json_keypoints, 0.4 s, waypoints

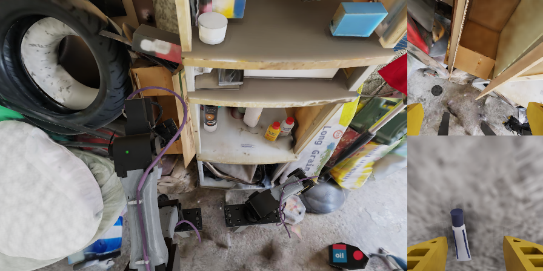R 91 -319 21, 2 7 -100, -82 57 2, 43. L 201 160 815, 60 3 -80, 32 -93 20, 84. Camera -127 35 1349, 51 -3 -86, -8 -100 -2
{"right": {"points": [88.7, -326.5, 140.5, 117.0, -336.5, 20.2, 65.4, -300.7, 21.5]}, "left": {"points": [128.7, 156.2, 910.6, 217.6, 111.5, 825.6, 184.5, 208.1, 804.3]}}

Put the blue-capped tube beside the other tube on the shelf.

{"right": {"points": [92.4, -332.4, 132.3, 122.0, -344.7, 12.6, 70.5, -309.9, 12.4]}, "left": {"points": [128.7, 156.2, 910.6, 217.6, 111.4, 825.6, 184.4, 208.3, 804.2]}}
